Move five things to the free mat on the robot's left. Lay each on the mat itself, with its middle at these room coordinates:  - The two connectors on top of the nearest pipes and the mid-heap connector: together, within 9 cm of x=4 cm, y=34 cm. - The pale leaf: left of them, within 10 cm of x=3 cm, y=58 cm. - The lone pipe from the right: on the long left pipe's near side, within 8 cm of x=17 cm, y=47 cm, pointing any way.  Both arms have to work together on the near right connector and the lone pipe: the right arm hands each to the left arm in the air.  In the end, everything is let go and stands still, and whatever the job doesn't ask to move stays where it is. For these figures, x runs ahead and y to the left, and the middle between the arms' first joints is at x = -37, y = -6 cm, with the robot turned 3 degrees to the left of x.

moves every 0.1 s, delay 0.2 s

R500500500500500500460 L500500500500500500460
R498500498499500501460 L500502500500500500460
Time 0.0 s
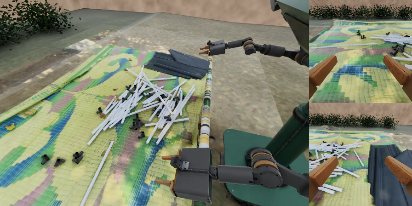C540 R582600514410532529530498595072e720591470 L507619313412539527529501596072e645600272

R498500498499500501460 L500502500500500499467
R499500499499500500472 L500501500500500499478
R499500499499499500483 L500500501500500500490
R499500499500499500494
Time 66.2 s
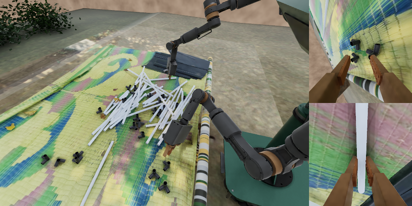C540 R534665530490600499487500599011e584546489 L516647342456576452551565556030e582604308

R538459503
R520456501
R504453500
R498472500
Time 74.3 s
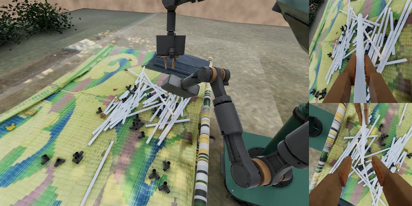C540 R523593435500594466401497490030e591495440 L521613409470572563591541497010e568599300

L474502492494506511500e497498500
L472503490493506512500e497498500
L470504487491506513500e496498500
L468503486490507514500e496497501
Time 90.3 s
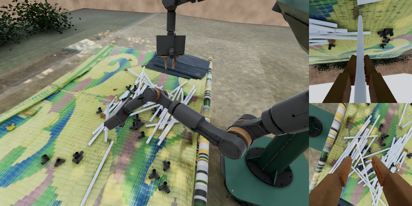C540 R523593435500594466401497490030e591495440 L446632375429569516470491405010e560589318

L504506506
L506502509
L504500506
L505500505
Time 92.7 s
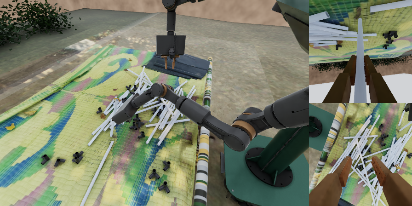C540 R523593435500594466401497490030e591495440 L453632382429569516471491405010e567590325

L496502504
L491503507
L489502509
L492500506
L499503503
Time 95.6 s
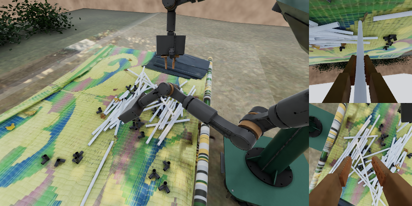C540 R523593435500594466401497490030e591495440 L460632384429569515471491405010e574593327

hold
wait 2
L490501500498501497500e486492502
L474501498496502491500e462475506
L470496496496502491500e458470506
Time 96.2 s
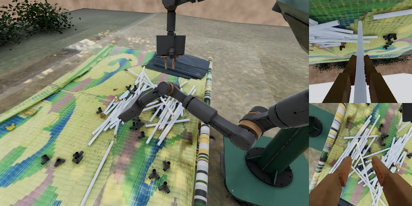C540 R523593435500594466401497490030e591495440 L460632384430569516470491405010e572591328

L483493497498501496500e478483503
L495496499
hold
hold
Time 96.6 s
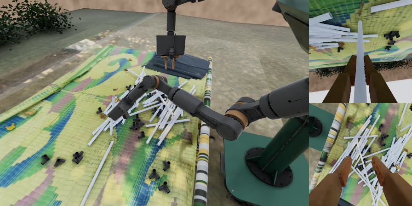C540 R523593435500594466401497490030e591495440 L451630384436576514467490406010e561583330

hold
L500501500
L500502500
L500503500
L500503500
L500503500e494502491
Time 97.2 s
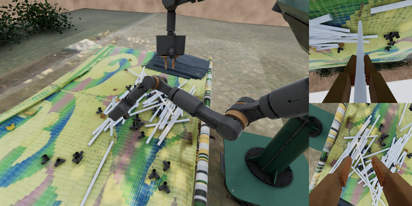C540 R523593435500594466401497490030e591495440 L451631384437576514467490406010e561583330

L500503500e493502490
L499502498
L500502500
L500503500
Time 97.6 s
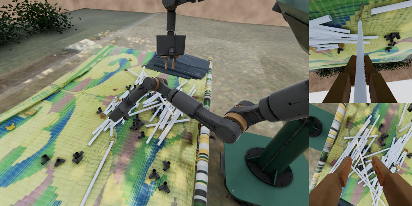C540 R523593435500594466401497490030e591495440 L451632383437576514467490406010e559584327

L500503500
L500500500
L500500500
hold
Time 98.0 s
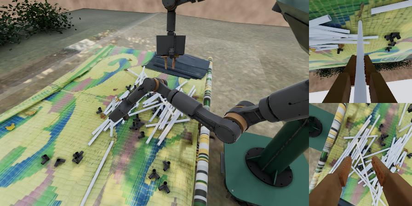C540 R523593435500594466401497490030e591495440 L451633384437576514467490406010e559584327

hold
L503500498
L505499497
L508500500
L508500504
L507501504
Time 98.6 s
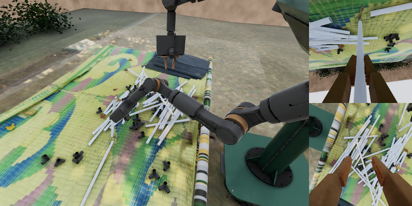C540 R523593435500594466401497490030e591495440 L452633383437576514467491406010e560585326

L507501504
L507500503e502503496
L507500503e501503496
L505500501
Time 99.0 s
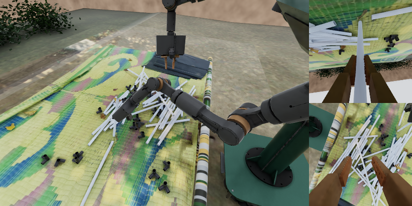C540 R523593435500594466401497490030e591495440 L455633384437576514467490406010e562586327

L505500501
L505501501
L505501501
L504500501
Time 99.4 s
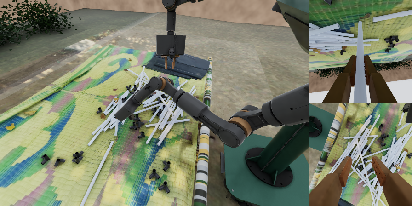C540 R523593435500594466401497490030e591495440 L458632385437576514467490406010e563587326

L504501501
L503501501
L502500500
L502500500
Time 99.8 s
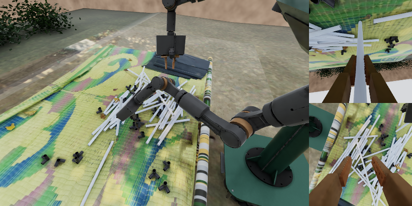C540 R523593435500594466401497490030e591495440 L459632385436576514467490406010e564588326

L501495500
L499489500
L498492501
hold
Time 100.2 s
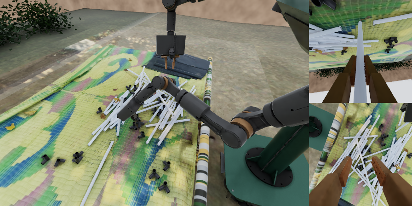C540 R523593435500594466401497490030e591495440 L460632385437576514467490406010e565589326

hold
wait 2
L500484500
L500468500
L499477501515482497500
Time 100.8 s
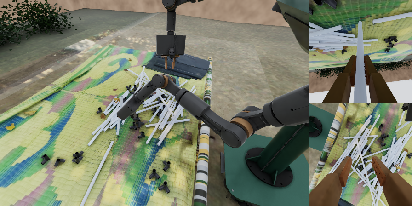C540 R523593435500594466401497490030e591495440 L460630385437577514467490406010e565588327

L499493501530464494500
L501499501533460493500
L502501501533460492500
L502501502534460492500
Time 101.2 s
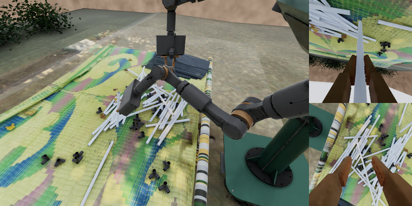C540 R523593435500594466401497490030e591495440 L459621385436576514502519402010e568586333

L501500502534460492500
L501500502533460492500
L501500502533460493500
L501500502533460493500e507492512
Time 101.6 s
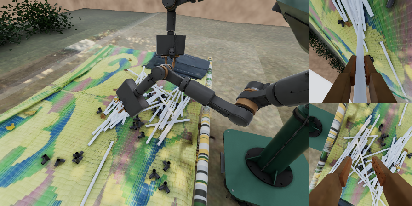C540 R523593435500594466401497490030e591495440 L460622385437577513558558443010e575582343

L501500501533460492500e504493509
L500499500533461493500
L500499501534460493500
L501500501533460492500
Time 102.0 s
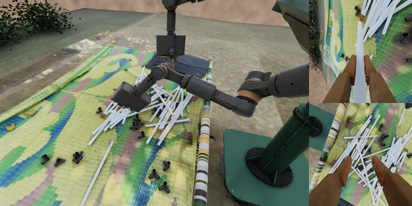C540 R523593435500594466401497490030e591495440 L460622385437577513577560520010e578577349

L500500501533460492500e500497503
L500499501533460493500e500501499
L500500500532461493500
L500498501518478496500
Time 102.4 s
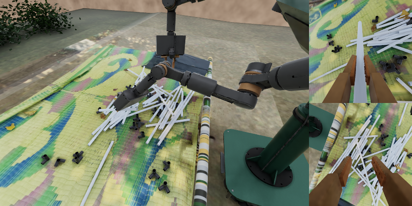C540 R523593435500594466401497490030e591495440 L460622385437576514547523585010e579573353

L500494501504496499500
L500496500e496509491
Le496510491
L500502498
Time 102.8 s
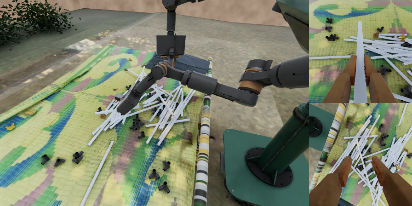C540 R523593435500594466401497490030e591495440 L460621385437576514523501597010e580572354

hold
hold
hold
hold
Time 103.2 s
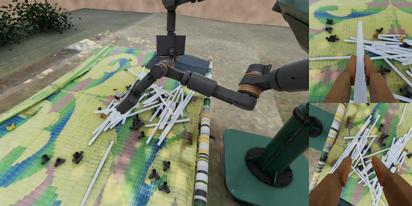C540 R523593435500594466401497490030e591495440 L460620385437576514523501597010e579575352

L497500499e499501499
L491500496500500503500e496505494
L483502492500500506500e495511488
L476503488500501509500e491515481
L471504484500502511500e488519474
L468506481500503512500e486521468
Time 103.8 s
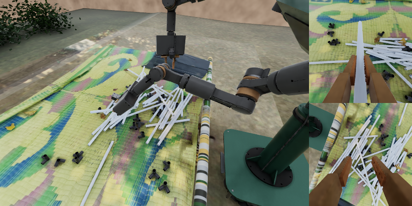C540 R523593435500594466401497490030e591495440 L456620384434573514523502597010e577576350

L467507478499505513500e484522462
L469508476499507514500e484523456
L472511475500508514500e484522450
L477515473499509513500e484520445
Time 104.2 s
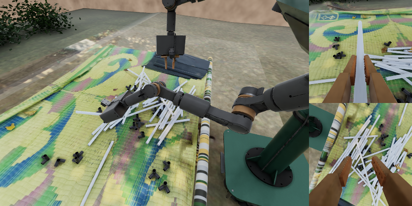C540 R523593435500594466401497490030e591495440 L441622376421557520529507596010e570586334

L483519471499511512500e485517440
L490523470499513510500e487513437
L498527466499514507500e488509435
L505530462499515505500e490504433
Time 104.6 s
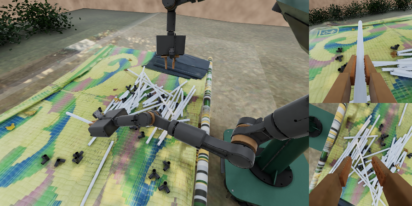C540 R523593435500594466401497490030e591495440 L432627366415541533542513590010e564593310

L512533457499515503500e492499433
L519535453499515500500e494494434
L524534449498514498500e495489437
L527532445498513497500e497485440
